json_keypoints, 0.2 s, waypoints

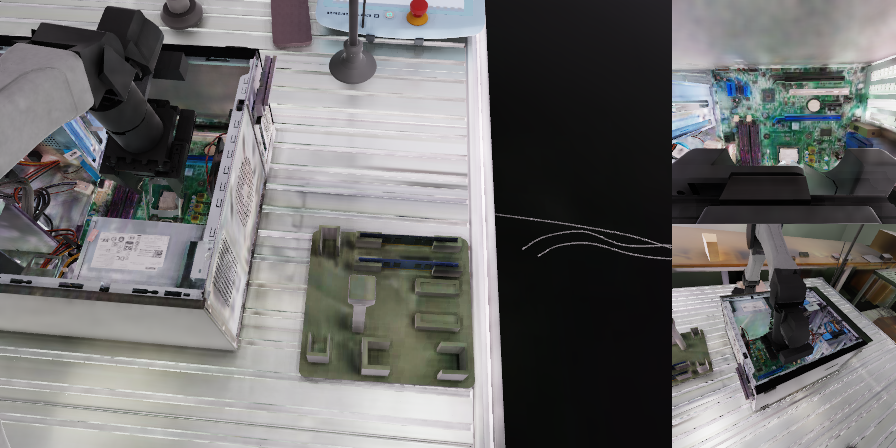R 374 195 60, 14 11 -98, 55 -83 -2, 56. Camera 255 -239 676, 34 30 -89, 64 -77 -2
{"arm": {"points": [357.2, 181.2, 177.9, 353.2, 226.2, 60.5, 395.1, 163.3, 59.3]}}

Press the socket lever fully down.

{"arm": {"points": [358.6, 181.7, 170.4, 356.0, 224.0, 52.6, 396.6, 164.8, 52.3]}}
